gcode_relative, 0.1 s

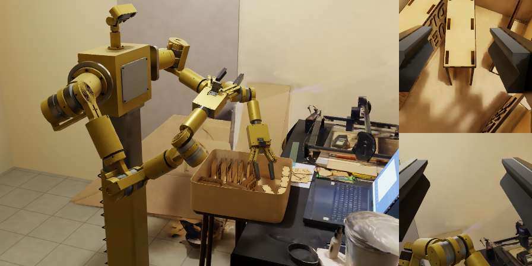R 505 -148 548, 17 92 35, 97 -10 -21, 54. L 625 -59 122, 33 -61 -72, -88 -48 0, 46. Camera 936 -1677 903, -32 88 -34, 94 34 0

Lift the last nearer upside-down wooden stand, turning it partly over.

T1 G91 G1 X0.0 Y0.0 Z0.0 A0.0 B0.0 C0.0 S56.0
T2 G91 G1 X0.4 Y0.3 Z-0.6 A0.1 B0.0 C-0.1 S47.2
